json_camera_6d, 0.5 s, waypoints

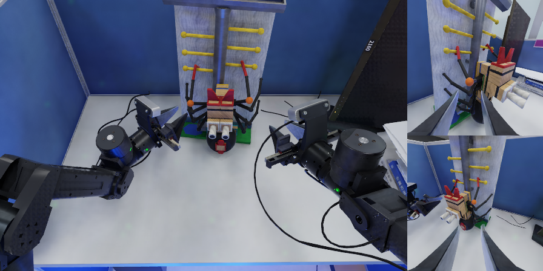R 164 -17 591, -42 -54 73, 91 -31 29, 36. L -62 -57 710, 72 -62 33, 67 48 -56, 37. Camera 703, 1 -65 -76
{"right": {"position": [0.164, -0.017, 0.591], "rotation": [-0.069, -0.784, -0.617, 0.906, -0.308, 0.289], "gripper": 0.036}, "left": {"position": [-0.062, -0.057, 0.710], "rotation": [-0.190, -0.624, -0.758, 0.671, 0.480, -0.564], "gripper": 0.037}}

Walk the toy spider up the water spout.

{"right": {"position": [0.164, -0.017, 0.591], "rotation": [-0.068, -0.783, -0.618, 0.907, -0.307, 0.289], "gripper": 0.036}, "left": {"position": [-0.064, -0.057, 0.710], "rotation": [-0.193, -0.621, -0.760, 0.683, 0.471, -0.558], "gripper": 0.036}}
